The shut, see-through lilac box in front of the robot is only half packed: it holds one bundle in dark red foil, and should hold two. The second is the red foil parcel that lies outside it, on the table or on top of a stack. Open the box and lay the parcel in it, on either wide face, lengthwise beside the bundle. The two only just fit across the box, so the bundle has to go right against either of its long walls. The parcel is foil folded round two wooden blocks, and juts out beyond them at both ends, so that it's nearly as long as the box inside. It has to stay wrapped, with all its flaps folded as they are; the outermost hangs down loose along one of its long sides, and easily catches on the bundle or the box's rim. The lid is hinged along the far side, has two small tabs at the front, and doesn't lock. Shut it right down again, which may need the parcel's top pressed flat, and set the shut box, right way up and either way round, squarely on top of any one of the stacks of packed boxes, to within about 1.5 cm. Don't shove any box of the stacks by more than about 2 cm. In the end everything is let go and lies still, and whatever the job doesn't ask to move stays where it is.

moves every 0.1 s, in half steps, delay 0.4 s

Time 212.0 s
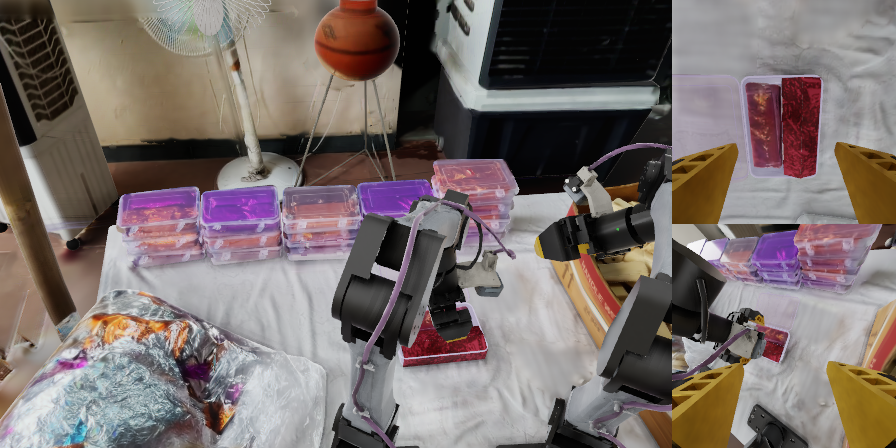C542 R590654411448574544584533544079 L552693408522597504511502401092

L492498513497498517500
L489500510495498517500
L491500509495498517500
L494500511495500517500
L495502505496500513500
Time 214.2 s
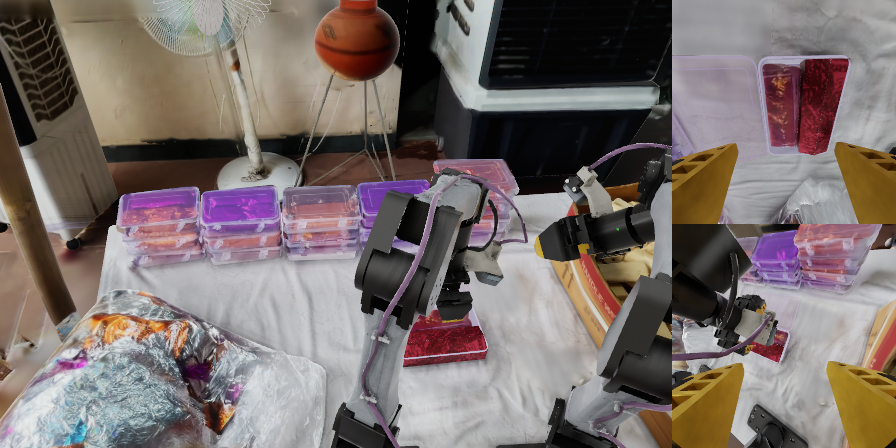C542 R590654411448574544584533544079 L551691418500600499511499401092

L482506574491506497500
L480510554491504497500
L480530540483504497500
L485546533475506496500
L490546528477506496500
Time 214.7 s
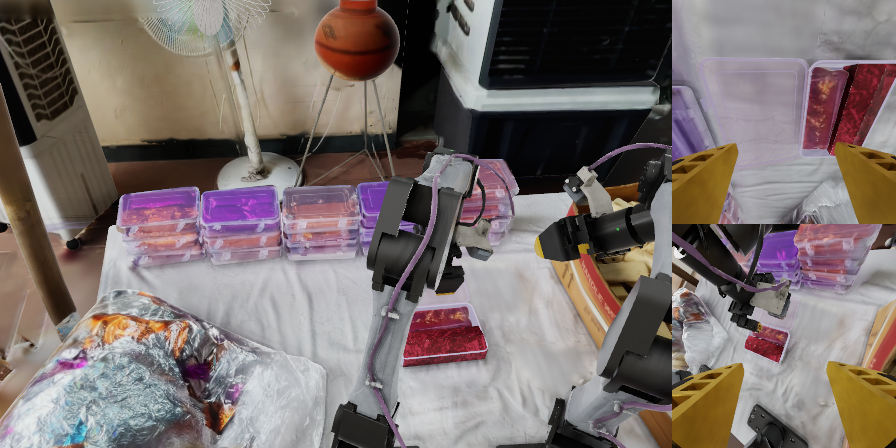C542 R590654411448574544584533544079 L549693432499600498513498401092

L492564503481504495500
L494570477483504493500
L498552476489504492500
L505538479494504491500
L508522485500504490500
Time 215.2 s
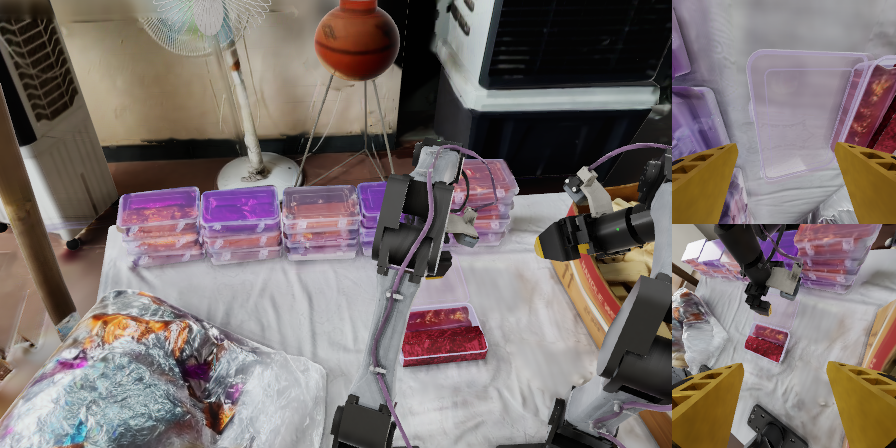C542 R590654411448574544584533544079 L547700445498600492513492401092

L510504486500504490500
L509482494504502487500
L510456498506502487500
L511440494506502487500
L512420486506502487483
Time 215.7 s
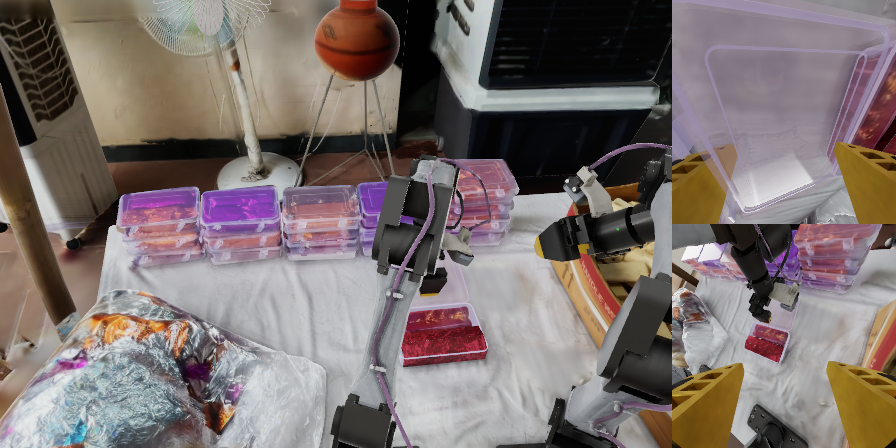C542 R590654411448574544584533544079 L544708439495598483513484402092

L513406478504502489483
L513402466502502489473
L513408457500502490482
L512418447503502491473
L511426443507500493481
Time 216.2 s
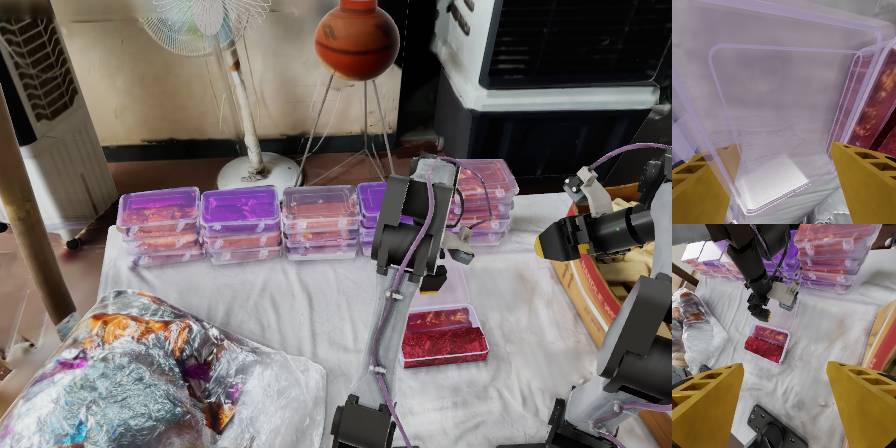C542 R590654411448574544584533544079 L545704439496599485513486402081

L510436438511500494481
L508448434514500496490
L506462436516498497495
L507470444520498497500
L509484442517498495500
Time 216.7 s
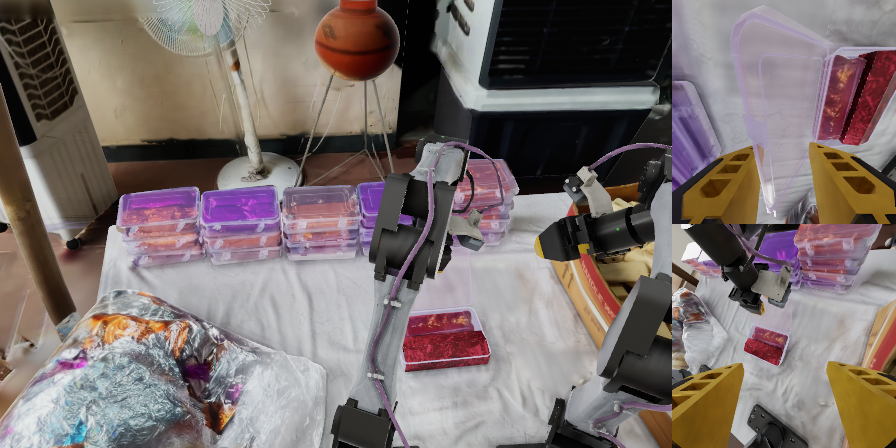C542 R590654411448574544584533544079 L546691434498600490511491401038

L512492437515496495500
L510496460513496494500
L512508460513496494517
L511522456513496494517
L509522458511498494509
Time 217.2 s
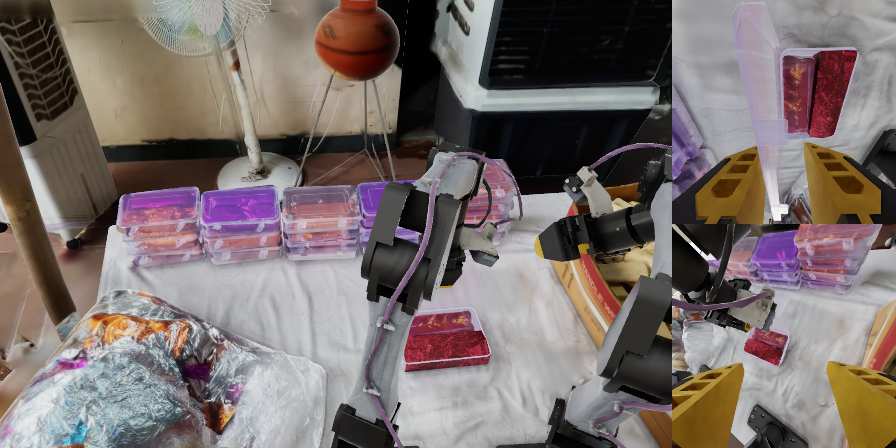C542 R590654411448574544584533544079 L548685418497600493510494401031

L512530464513498492513
L514542471515496490513
L511538478515496492506
L513540492515496490500
L515542508516496489500
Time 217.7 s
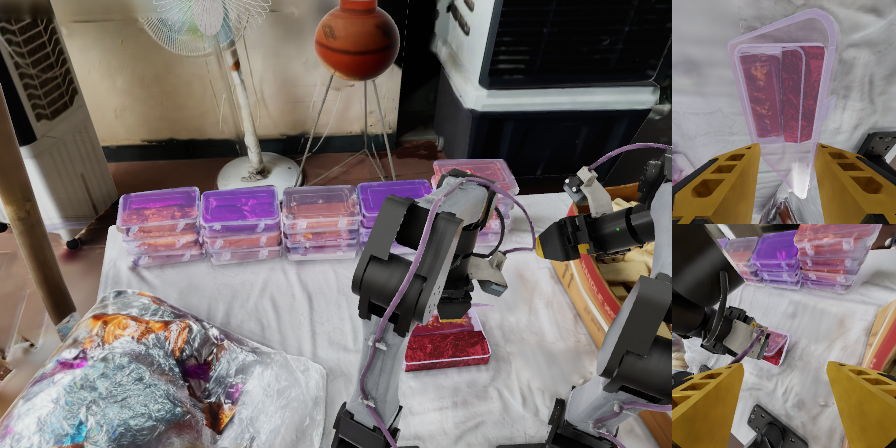C542 R590654411448574544584533544079 L549689406495600493509493401050

L512544488515498490500
L517540465513498490500
L516532471513498490500
L515526492515498490500
L514526510514496488500
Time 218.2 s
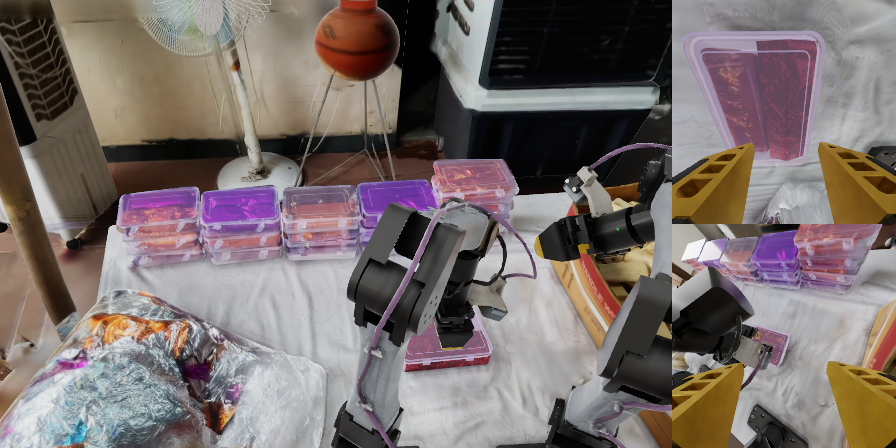C542 R590654411448574544584533544079 L549699399495600494511494401060

L512530512513498490500
L510526513511498490500
L510524511509500491500
L506494511508496489500
L504464512508492487500
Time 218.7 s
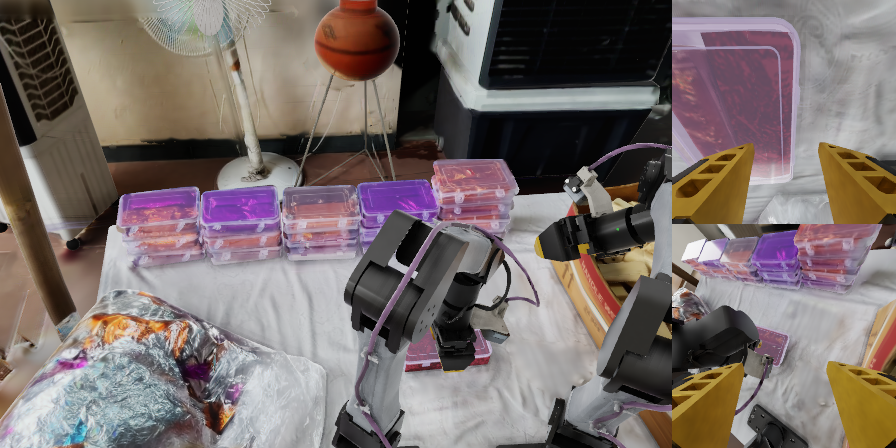C542 R590654411448574544584533544079 L549704393495600495511496401060

L504458514508492487500
L497450519511480478500
L487450518507468470500
L478458512504460465500
L481468505502458461500
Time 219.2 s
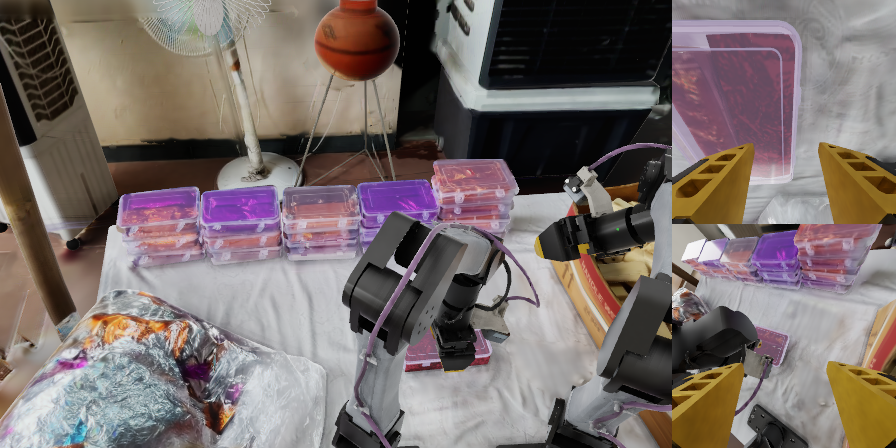C542 R590654411448574544584533544079 L550704394496600497511497401060

L483484497500458460500
L488492498499458458500
L493494505503458455500
L498492514509458454500
L501492518511458454500
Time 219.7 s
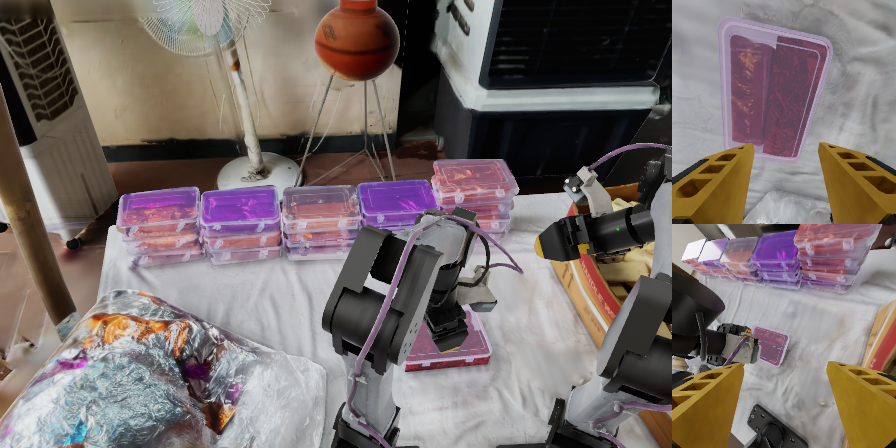C542 R590654411448574544584533544079 L545696398510599503532500405060

L503492520513458453500
R478520504 L505492521513462455500
R456540505 L508490523513466457500
R441554510500498500500 L508488525516470461500
R442554519 L506488523516470463500
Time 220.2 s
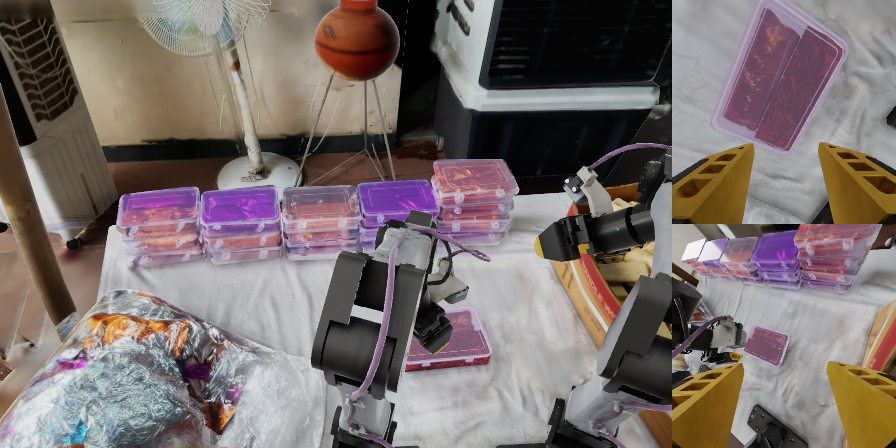C542 R590654411448574544584533544079 L539696397526596506557489419060

R450552530509504494500 L504488524516470463500
R453554534509506494500 L504488524517472465500
R461556537514508496500 L504488526517472465500
R468562538516510497500 L504486526519472465500
R472564537518510497500 L502484526519472465500
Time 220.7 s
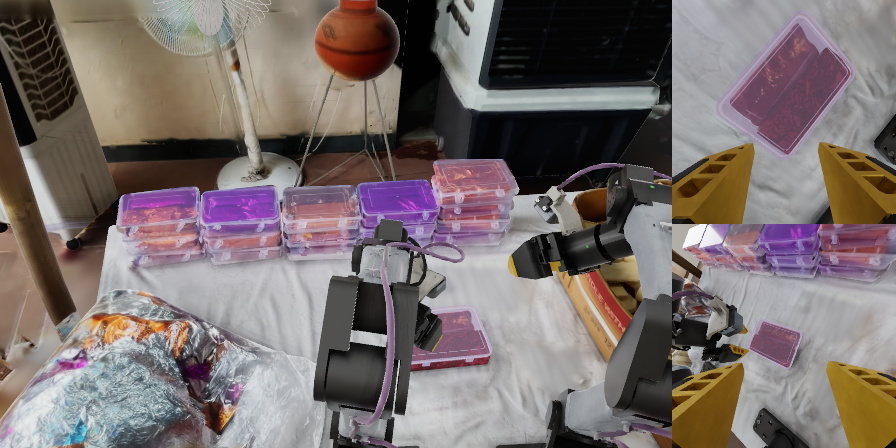C542 R579664409445574538581537546079 L536697398539591515573480434060

R477564536520508497500 L500484526519472467500
R484562539522508498500 L500484526519472467500
R488562538524508498500 L500484526519472467500
R491558522514506496500 L498488525519470467500
R491552509503504495500 L498492523519470465500
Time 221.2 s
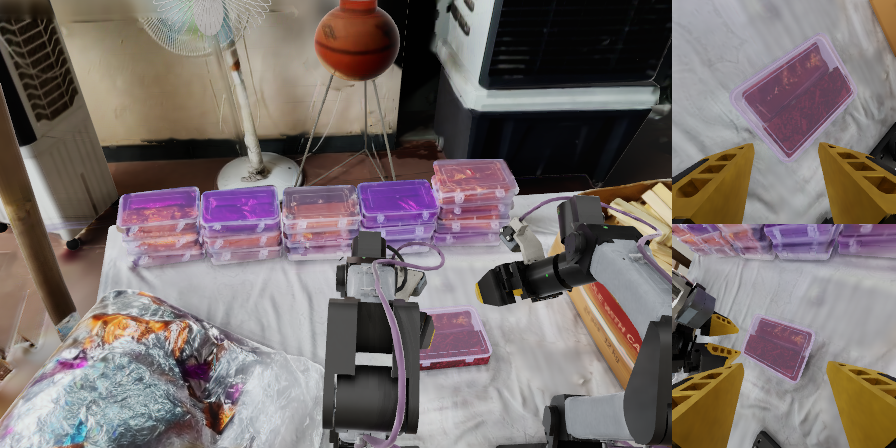C542 R569681408445575536581537546079 L534698399546585524581470450060

R497538507499504496500 L500492522517474469500
R496534503497504496500 L505504517512484476500
R496530501495502495500 L510510513511492480500
R496526501495502495500 L511518506508496485500
R496524503495502497500 L511520504506498487500
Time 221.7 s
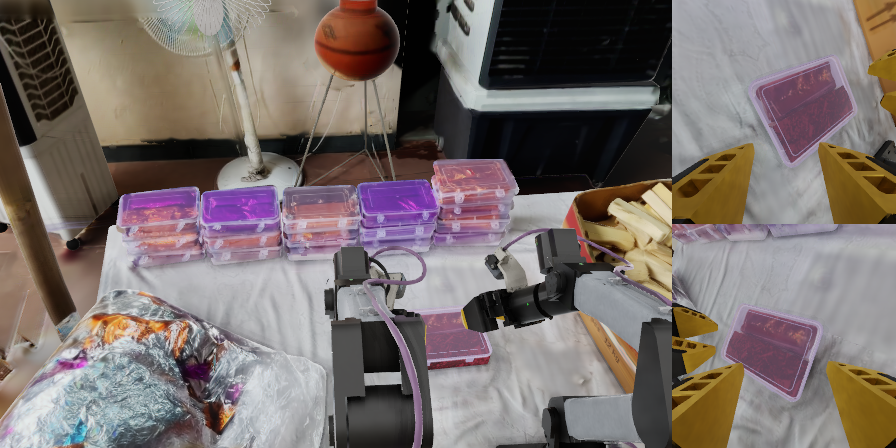C542 R566695407447576537582536544079 L531700400551579535585458469060

R499520504 L509510509508500489500
R498520502497502496500 L510498513513500490500
R498518502497502496500 L510492515515502490500
R498520500497502496500 L510492513517502491500
R498522500495502497500 L508492513517502491500
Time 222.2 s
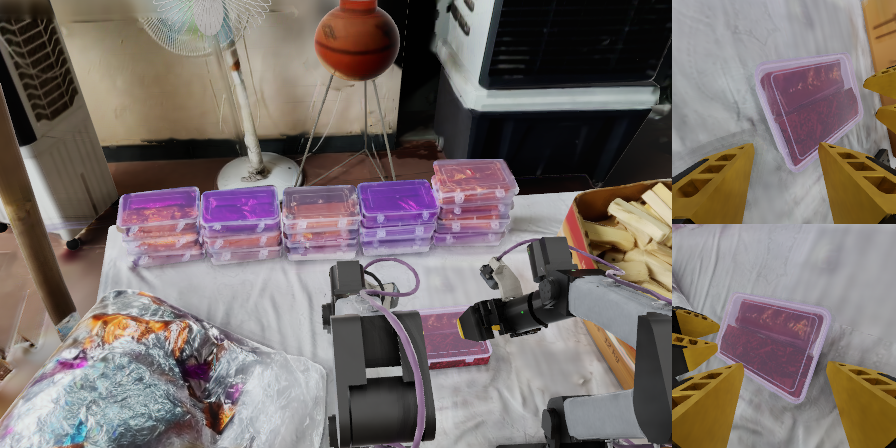C542 R565700405447579533583538542079 L531705398553578534585452478060

R498522498 L510492511515502492500
R496520501495500497500 L508490511515504492500
R499516504 L508488513515504492500
R499510508 L504488514513502494500
R500506510 L502490512512502498500
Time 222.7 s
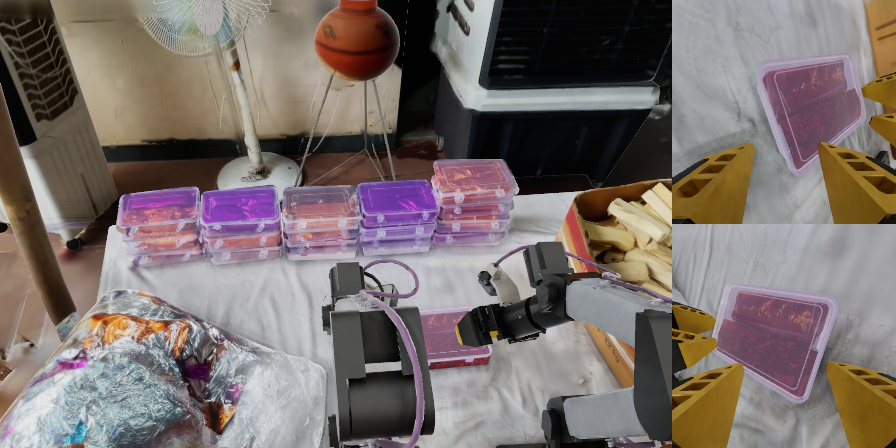C542 R565702403448580530583539540079 L531706399553577535585451479060

R500504510 L499492508508500501500
R500504510 L499494504
R500504510
R502504510
R501504508 L500504498
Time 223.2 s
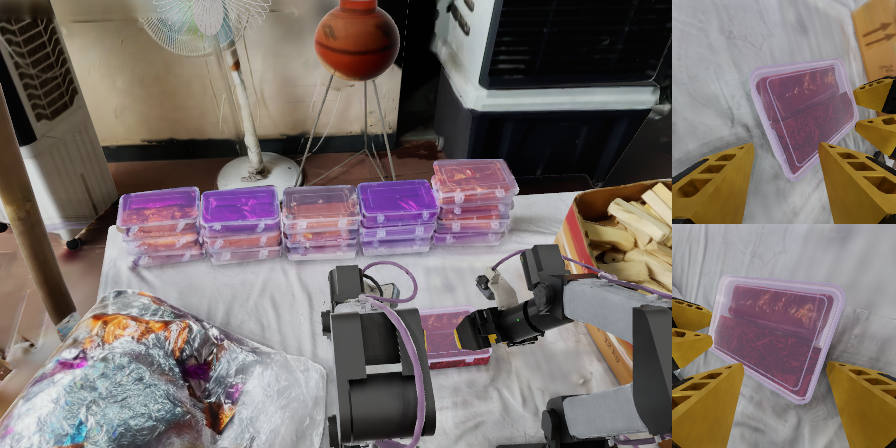C542 R564704402448581527583540539079 L533705400557573538582449475060

R501502506 L500504498
L500504498
hold
hold
hold
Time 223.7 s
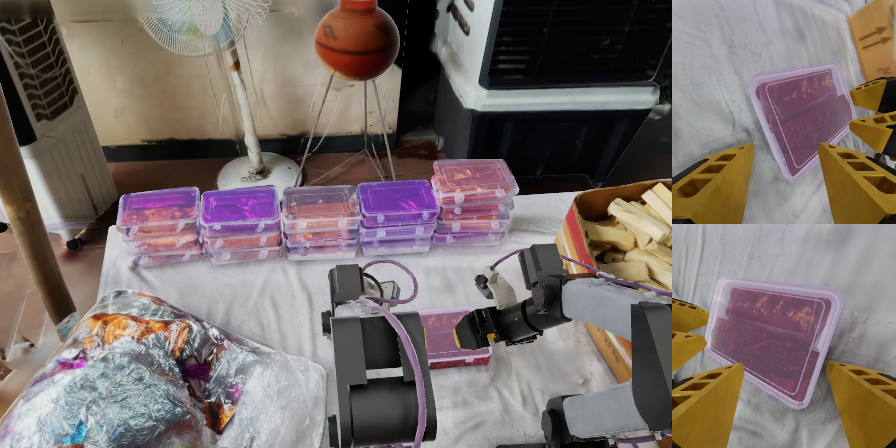C542 R565705403449581528584539539079 L533704400557572539582450474060

hold
R508512497 L502514498
R514522498500502500500 L505526495498502500500
R510524496 L508528497
R502516500 L512520500
R493502505 L515506508
R487498506 L515502508
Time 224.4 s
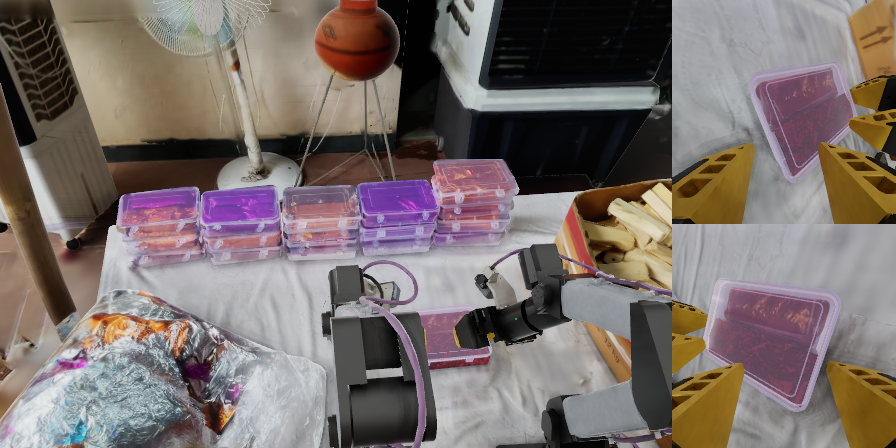C542 R565706403449581528584539539079 L533705400557572539582449474060

R478498502 L522502509
R469496499 L528502510
R471494499 L528500508
R471494495 L527498504
R470494491501492506500 L526498500
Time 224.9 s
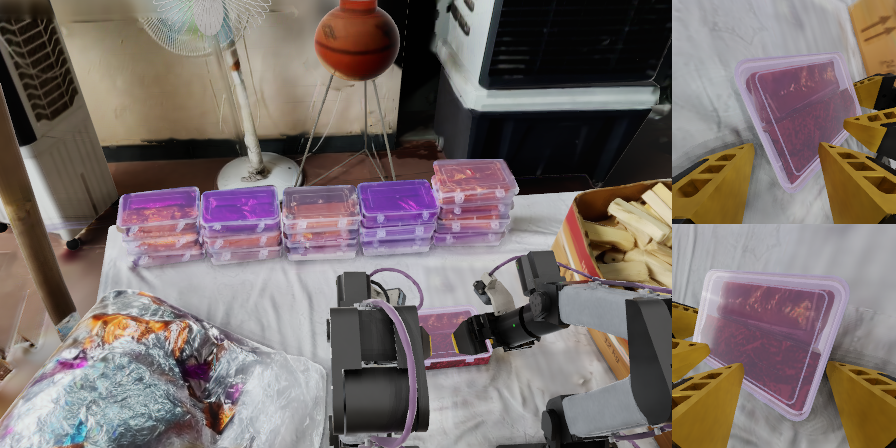C542 R564708402450582528584539538079 L536708399558572538582449473060

R472496488499490508500 L524498498501506496500
R470486491502490510500 L524488500503506495500
R470478493502490510500 L525480502505506495500
R470464503504490510500 L524466510507506495500
R469450511504490512500 L523452519507506495500
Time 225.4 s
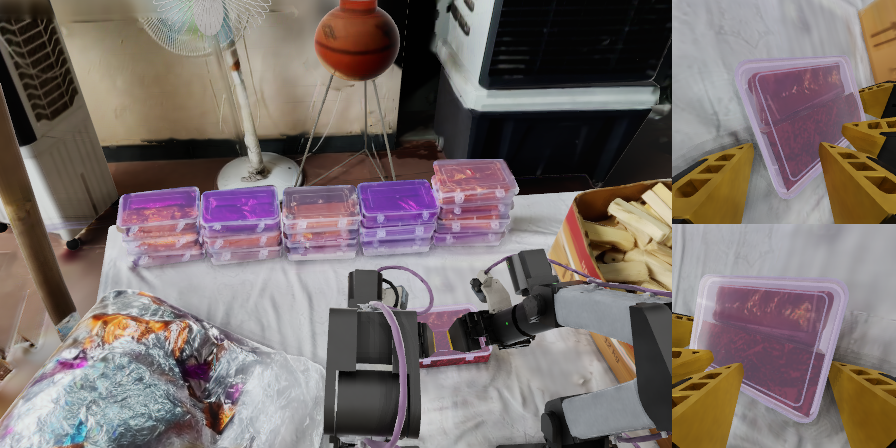C542 R564708404455583532588534533080 L537708401553575540585451478061

R469430523504492512500 L524432533507506493500
R470410537506496513500 L526412546509504492500
R471400545508496515500 L525402553511504492500
R470402541505496515500 L526404548511504492500
R472408537501496516500 L527408542507504493500
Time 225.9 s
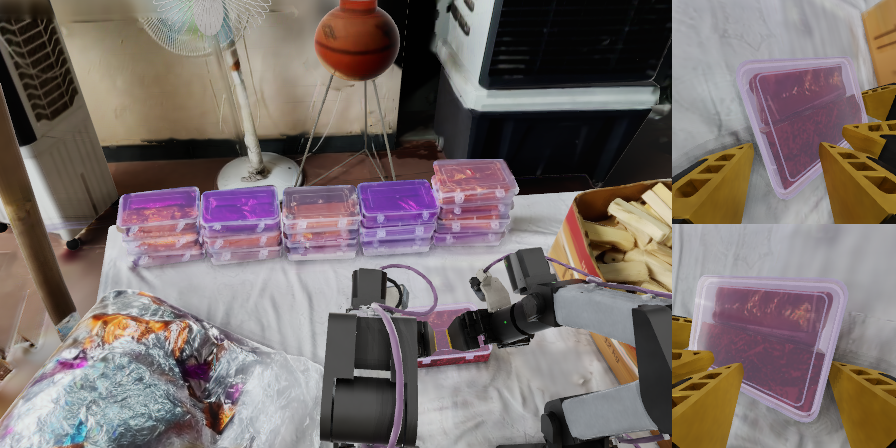C542 R563707404457584533589533532080 L537707401551576541586453480061

R475408534501498516500 L529408540507506493500
R480408538501500516500 L536406545507508491500
R486408539501502516500 L540410546505510491500
R495412543500504514500 L550414549505512491500
R501414544502506514500 L555414550505514491500
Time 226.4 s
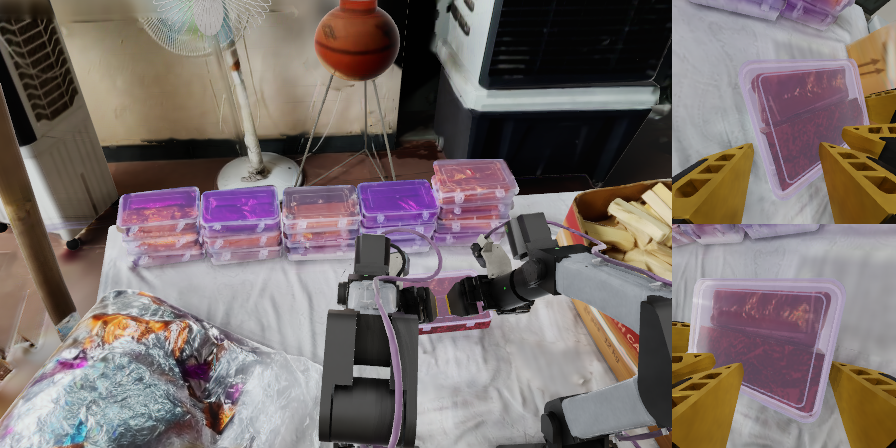C542 R563692415459583539590530530080 L537692412548574547587455481061

R509416545502508514500 L563418553505516491500
R514418548504510514500 L567420554505518491500
R520422551504510514500 L576424555505518491500
R525424553504512514500 L578426556505518491500
R527426552504512514500 L582428556505518491500
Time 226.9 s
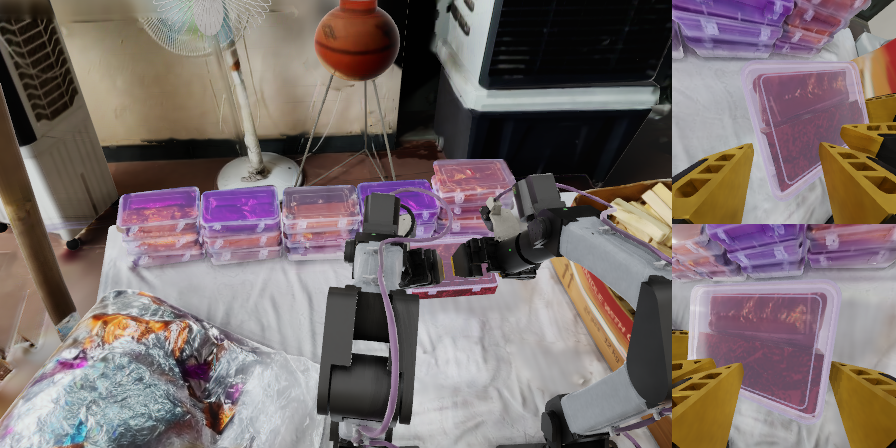C542 R566680424462582543592531524080 L540680422548573549587456479061

R529428552504512514500 L584430553507518491500
R512442535504506512500 L567444536505514491500
R509446531504504512500 L564448532505514491500
R508448527504502512500 L561450529503514491500
R511446533504502512500 L566448534505514491500
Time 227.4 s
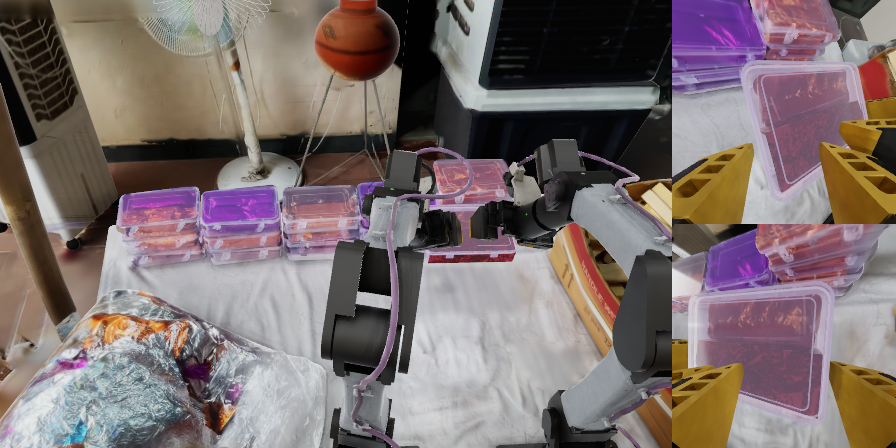C542 R576670436468580550594531512080 L549670434551572547586456473061

R504454522504500512500 L556456523505512491500
R497458517504498512500 L551460516505512491500
R494460513504498512500 L549462514503512493500
R497458517504498512500 L552460518505512493500
R497458517506498511500 L551460516505510493500
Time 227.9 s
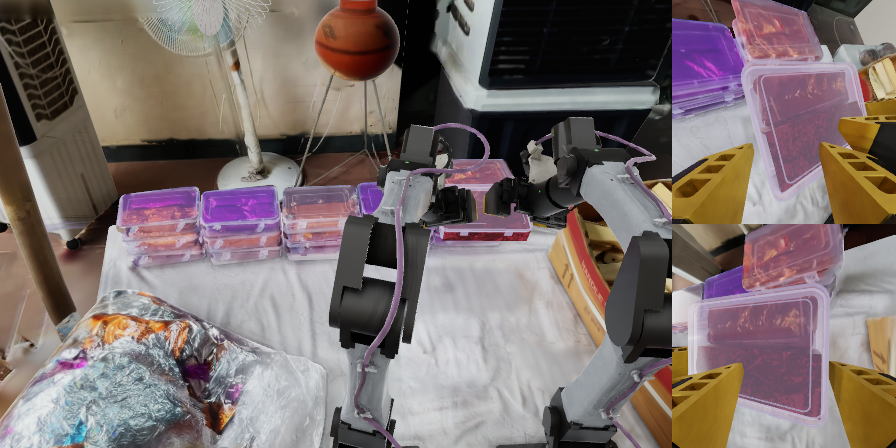C542 R583664443472580553595531504080 L556664442553571546584456470061

R492462513506496509500 L549464512505510493500
R492464511504496510500 L546466511505510493500
R490464514504496510500 L546466511505510493500
R492464513504496510500 L546466511505512493500
R489466510506496509500 L546468507505512493500
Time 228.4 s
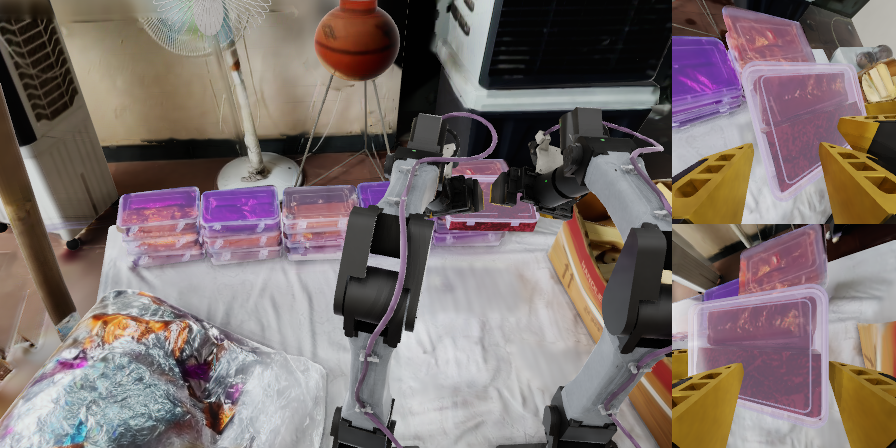C542 R586661446473579555595531501080 L559661445554570546584456469061

R487468506506496509500 L543470503505512491500
R484470503506494509500 L538472500505512491500
R484470503506494509500 L538474500505510493500
R484470503506494509500 L538474500505510493500
R484470503506494509500 L538474500505510493500
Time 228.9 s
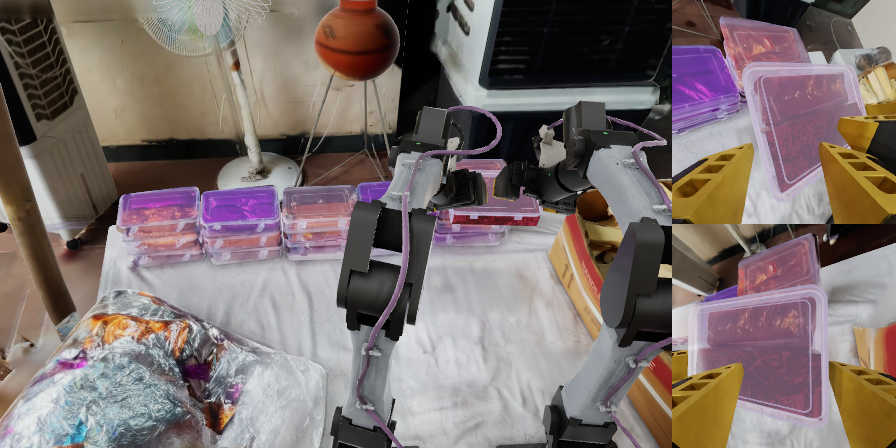C542 R587660448474579555595531500080 L561660448554570546584456469061

R482474503506494509500 L534476499503510493500
R478482500504492510500 L530484495501510494500
R475490496502492510500 L525492492499508494500
R475494496500492510500 L523496490499508494500
R473494496500492510500 L523496490499508494500
R473494496500492510500 L523496490501508494500
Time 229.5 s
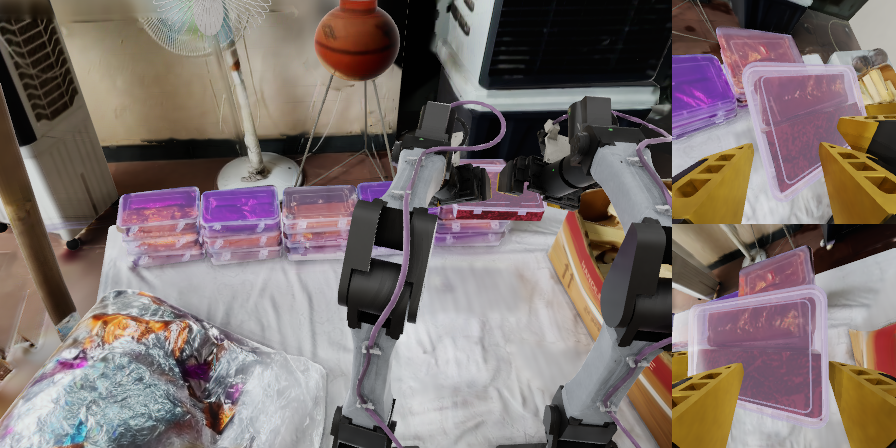C542 R589657449475578557595531499080 L563657449555569547584456467061

R473494496500492510500 L523496492501508494500
R473494496500492510500 L523496492501508494500
R473494496500492510500 L523496492501508494500
R473494496500492510500 L523496492501508494500
R473494496500492510500 L523496492501508494500
R473494496500492510500 L521496493501508494500
R473494496500490510500 L521496493501508494500
R474496527498492511500 L522498521497504494500
R473500557494492511500 L522502547495502495500
R471502559494492511500 L522502551495502495500
R467508562492492513500 L517508554493500495500
R463508561490492514500 L513508553491498495500
R462502553492492513500 L512502549493498493500
R459508557490492514500 L509506553491498495500
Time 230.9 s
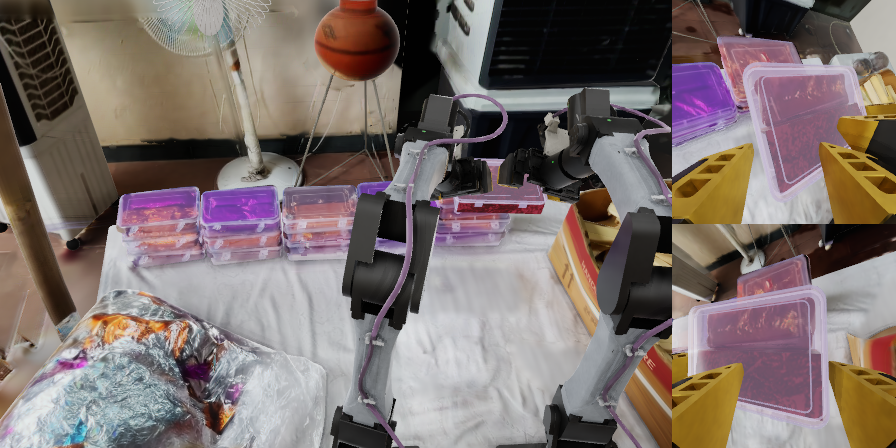C542 R590657455476579556595531497080 L564657454554570547584456469061

R455512558486492512500 L505510556487496496500
R453510550488490512500 L504508550489496496500
R451522548486492512500 L502518548489496496500
R450530543484492513500 L501524546487496496500
R452536540486494512500 L501532546491496497500
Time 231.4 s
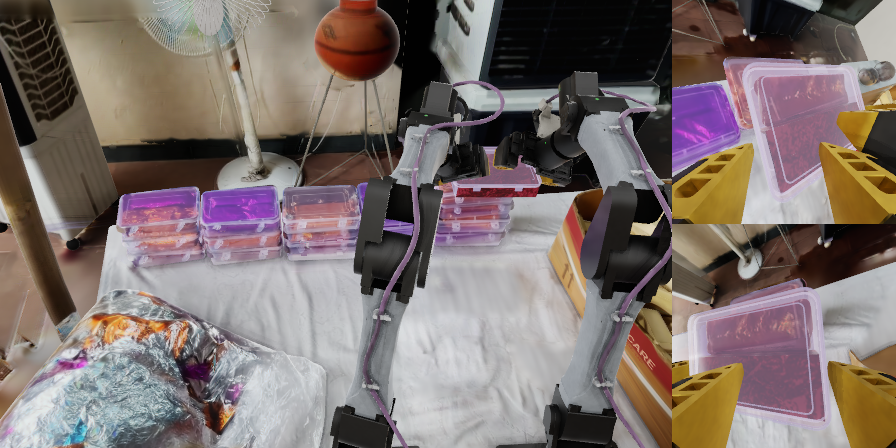C542 R592658470476581554595532494080 L566658467552571547585455473061

R450548528486492512500 L500542536493496497500
R450552504485492510500 L500544514493498497500
R451542496489492510500 L501536508497498496500
R450536494493494509500 L501532508501498496500
R451536496495494509500 L502532510505496495500
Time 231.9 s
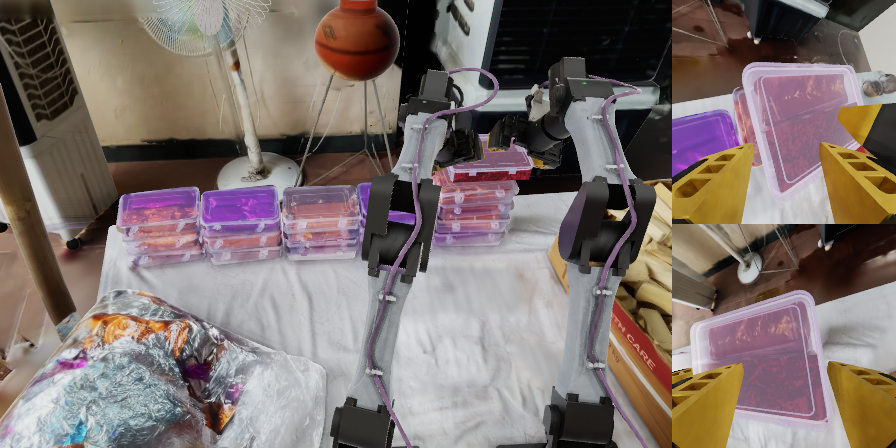C542 R592660484475581553594533493080 L566661480551572548586454478061

R465512498499492508513 L483514509507498495533
R479510495499492508513 L466512505504498497533
R497506494499494506507 L446504505504496499517
R503500493499492506500 L445490501506498501500
R511496494501494504500 L439482500509496503500
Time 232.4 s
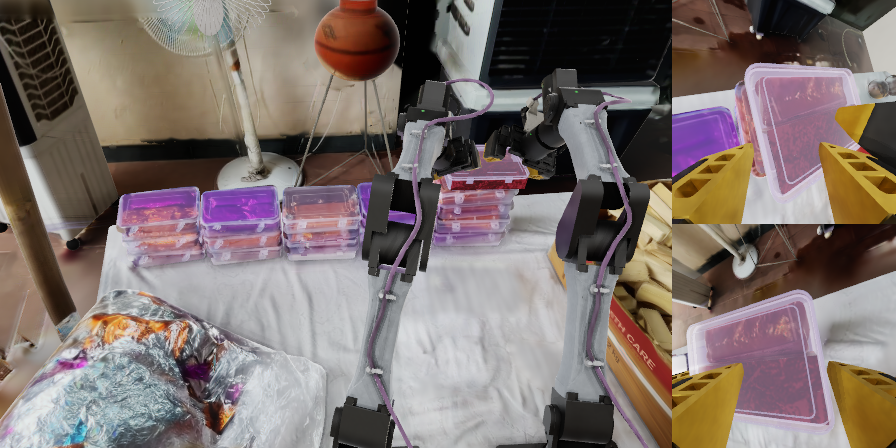C542 R592667485475583550593535490082 L566667481551572547586452480068

R523490494502498500500 L435472500511494504500
R533476493506502497500 L433452501515490504500
R539460490509506492500 L433432499519488503500
R537438480511506490500 L434412492521486505500
R540414469513508490500 L435398486521484505500
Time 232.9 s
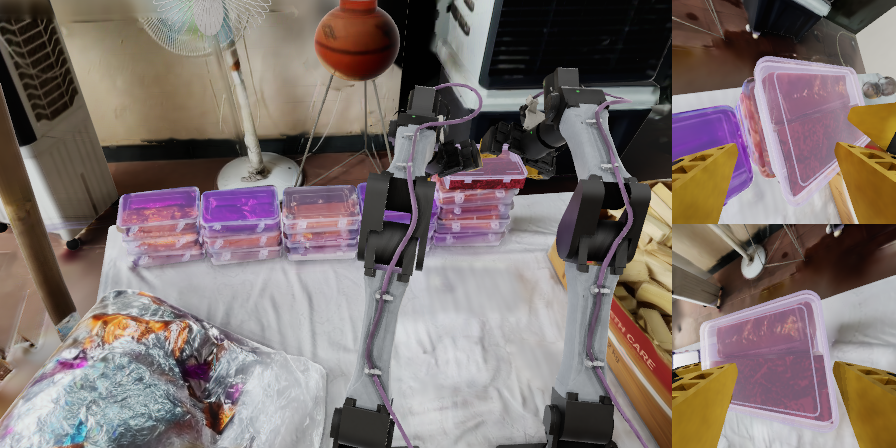C542 R590665485469581550592540493092 L563668481554570546583449480092

R534406450513508490500 L442412469515484506500
R534412436510508488500 L447436458507484507500
R533432430506510489500 L448464454501484508500
R534466448502510489500 L449488470498482511500
R536494458496510488500 L453504471496482511500
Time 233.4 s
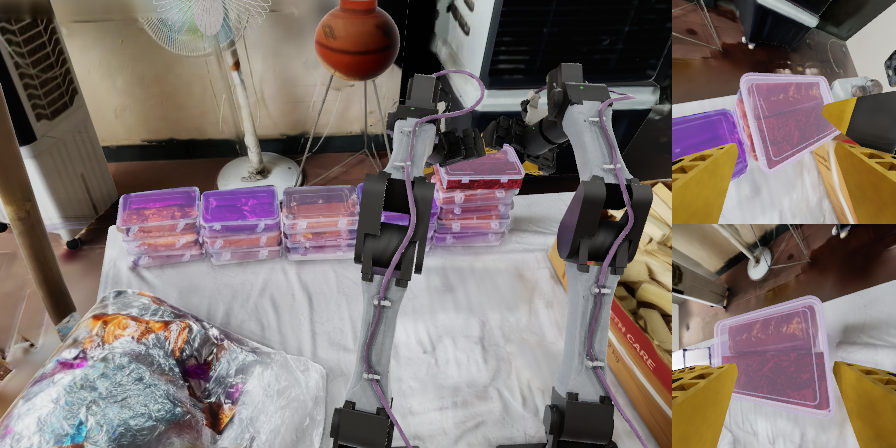C542 R589660484466579552590542495092 L563656478557565551582448475092

R537508466496510488500 L453508473496482511500
R537508466496510488500 L449508472496482511500
R537496466502510488500 L450496478500482510500
R538482472506510487500 L452492481504482510500
R536482474508510487500 L453494483504482510500
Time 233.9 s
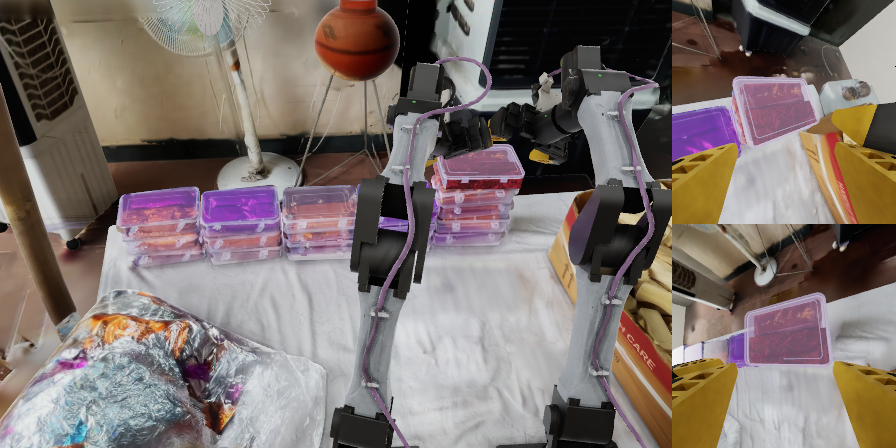C542 R588650475466577554590543497092 L563649470558563552581448474092

R537484478508510487500 L453496485504482510500
R535490478506508487500 L456496489504482512500
R536490484506508487500 L457496495504482512500
R537490488506508487500 L456498501506482511500
R535494490506508487500 L454500503504482510500
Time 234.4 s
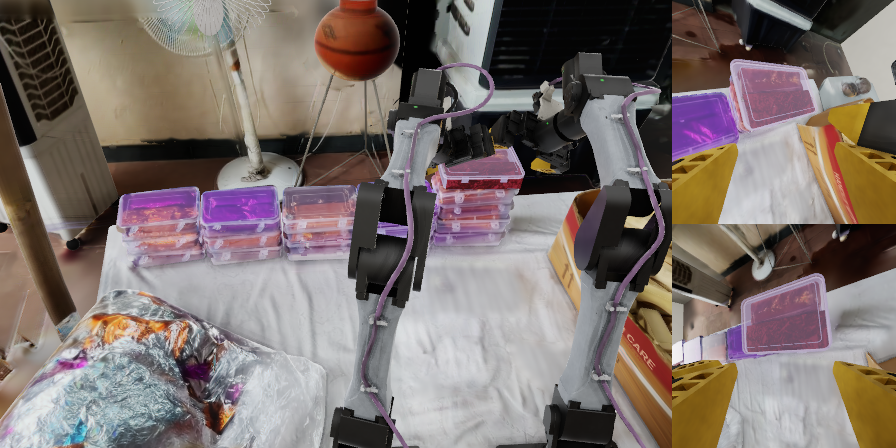C542 R588650470466578553590543496092 L563649465558564551581447475092

R533494493506508487500 L454502503504482510500
R533494493506508487500 L454500505504484510500
R533492493506508487500 L454500505504484510500
R534492495506508489500 L457496507506484509500
R531494501504508489500 L465496508505486507500
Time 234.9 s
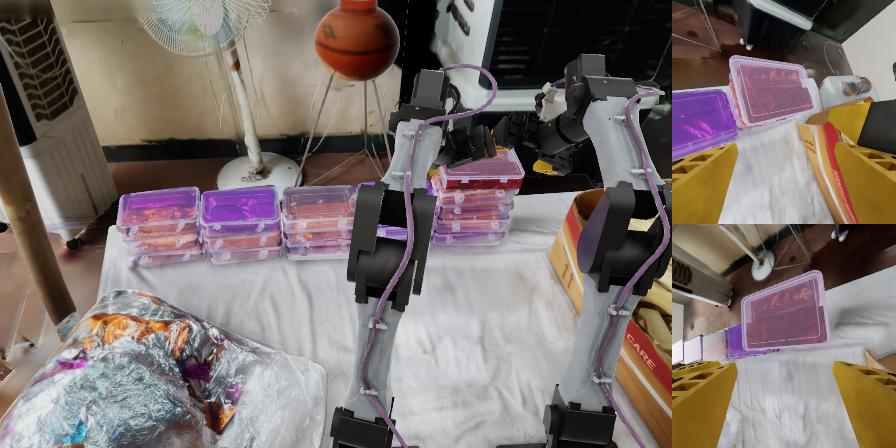C542 R588649468466578553590543495092 L563648464557564552581448475092

R523502504503506491500 L473498508503490506500
R513506504499502494500 L479502509503494504500
R505506503 L487504508
R502506502 L497504505
R500506500
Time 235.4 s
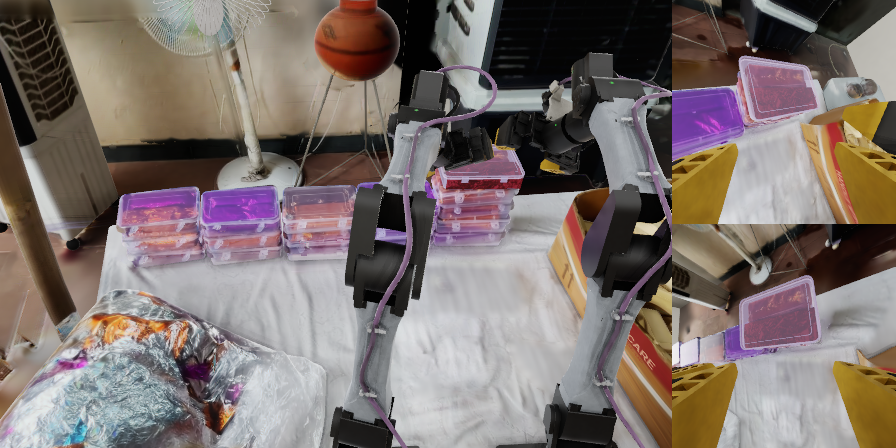C542 R591648467470577556592540494092 L560648463553565555584450477092

R500506500 L504502499
R498504500 L504502499
R500504500 L504504499
R498504500 L502502500
R498504500
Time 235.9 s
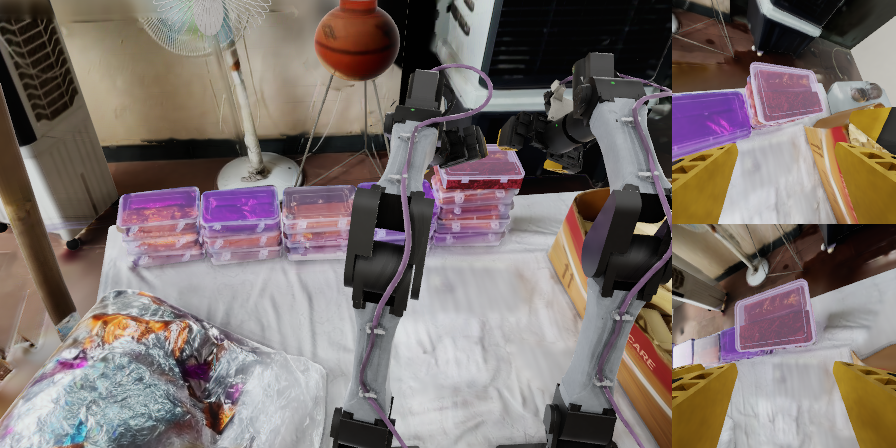C542 R592648467472577557592538494092 L558648464551565557585452479092

R498504500
R498504500
R498504500
R498504500
R498504500
R498506500
R500506500
R500504500
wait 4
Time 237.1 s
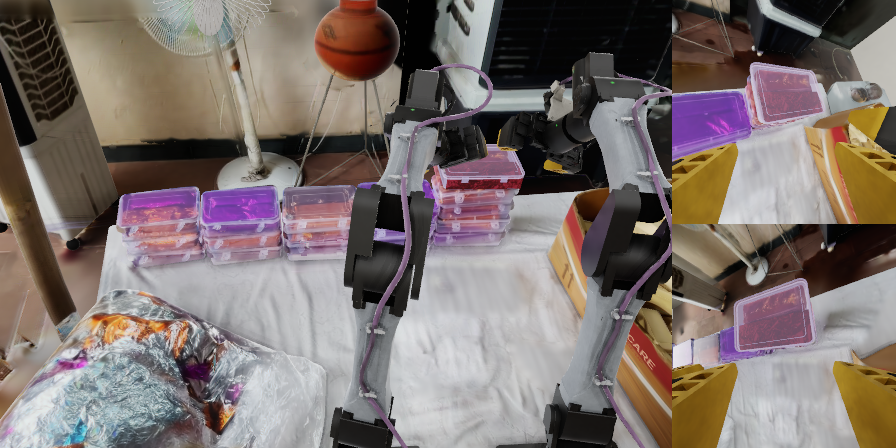C542 R592648467472578556592538494092 L558648464551565557585452479092

hold
hold
hold
hold
hold
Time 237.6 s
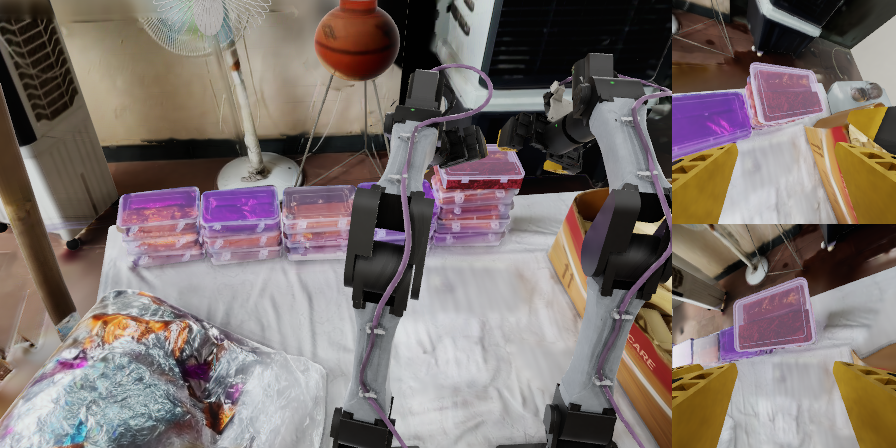C542 R592648467472578556592538494092 L558648464551565557585452479092

hold
hold
hold
hold
hold
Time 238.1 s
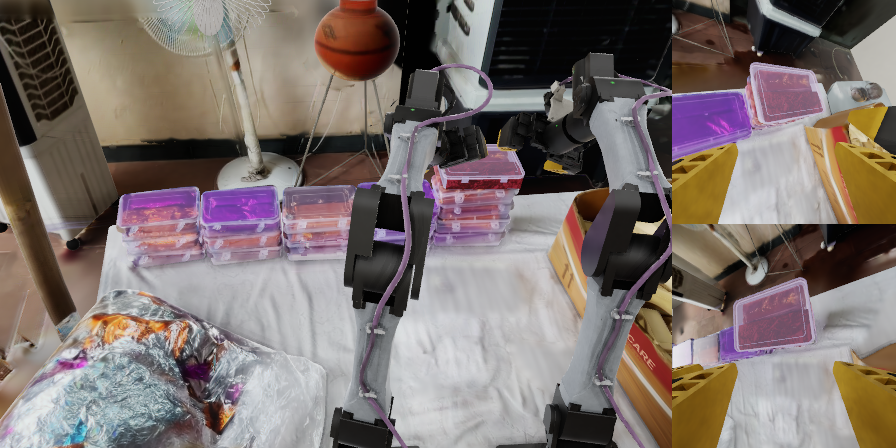C542 R592648467472578556592538493092 L558648464551565557585452479092

done
